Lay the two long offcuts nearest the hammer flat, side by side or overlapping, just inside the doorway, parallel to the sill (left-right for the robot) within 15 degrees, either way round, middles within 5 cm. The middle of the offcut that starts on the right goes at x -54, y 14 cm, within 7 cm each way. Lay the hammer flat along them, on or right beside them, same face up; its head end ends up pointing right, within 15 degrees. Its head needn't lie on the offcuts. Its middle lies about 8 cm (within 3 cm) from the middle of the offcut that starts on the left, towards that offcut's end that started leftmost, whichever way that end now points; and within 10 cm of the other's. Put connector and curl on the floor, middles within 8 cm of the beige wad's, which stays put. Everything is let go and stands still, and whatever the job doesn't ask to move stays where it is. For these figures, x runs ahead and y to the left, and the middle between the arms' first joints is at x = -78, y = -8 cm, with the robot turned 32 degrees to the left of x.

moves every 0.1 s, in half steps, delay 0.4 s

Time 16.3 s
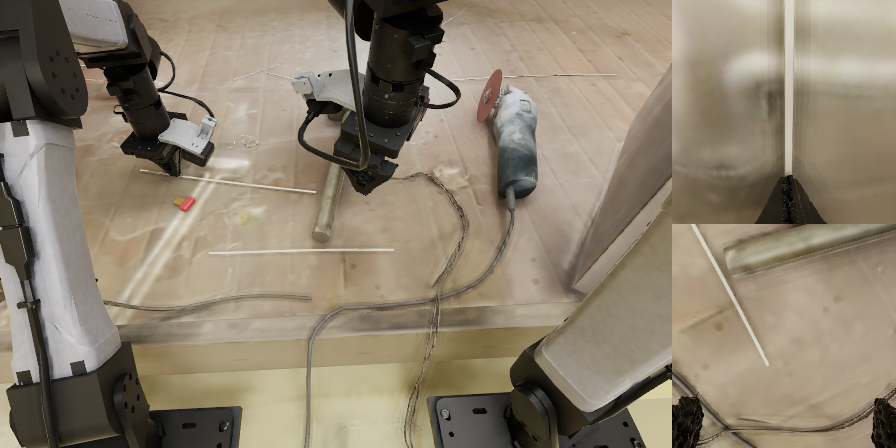C550 R513585345491599510546496589079 L423617378499600498479498402002

R559446491500516510500 L520428463502496497500
R570438492502520511500 L528416459507494497500
R559446491503516509500 L529418464508494496500
R554446488503514509500 L543434454511492495500
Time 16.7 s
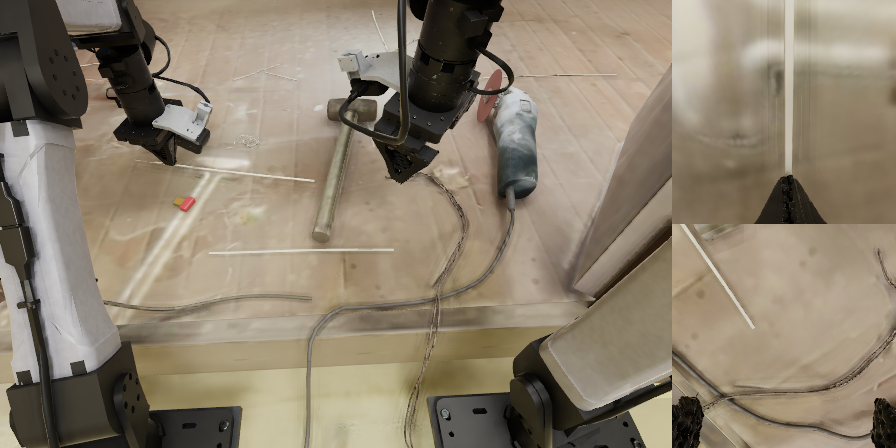C550 R525581345491599508556498583079 L422611379499600497479497402002

R557448488502514511500 L555458440513488492500
R566442489504518512500 L566470427514486490500
R566444492503520509500 L570466446524484490500
R554450488503514509500 L570462460531482490500
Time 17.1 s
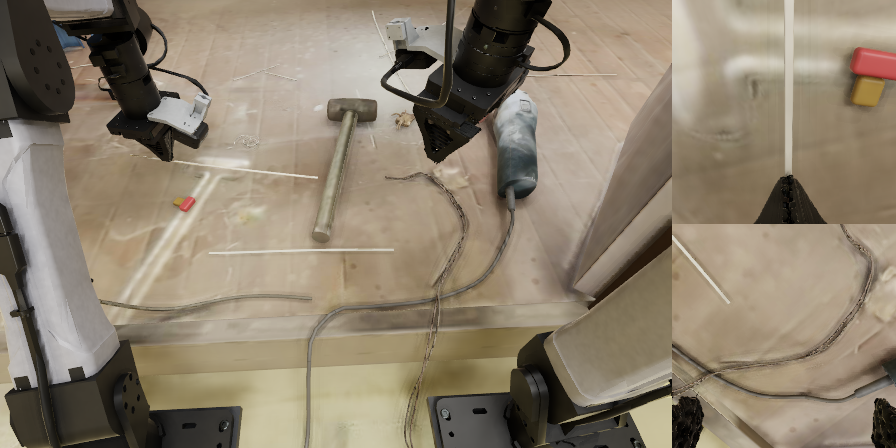C550 R536576346491599509565499576079 L425605374499600497478497402002

R544456489500512510500 L570466465532480488500
R535466487500510510500 L569468462532480488500
R527474489499508509500 L569472462531480487500
R518482488499504509500 L570472460531480487500
